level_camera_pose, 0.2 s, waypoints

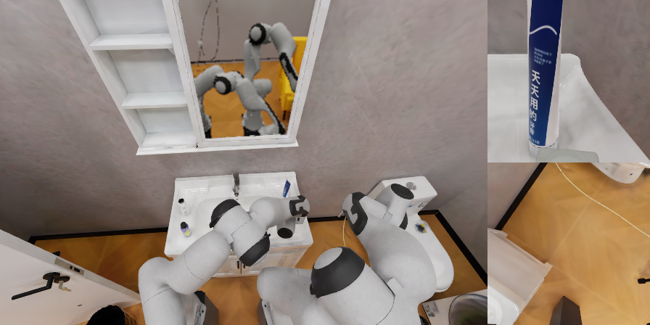R 515 854 372, 0 100 0, 63 0 -78, 78. L 259 1075 609, 26 50 83, 96 -8 -25, 32. Camera 1116, 0 76 66, 100 0 0
R629713343500600500563500422078 L565769402526550583596492475032

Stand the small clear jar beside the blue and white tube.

L566772402528550582596491473000
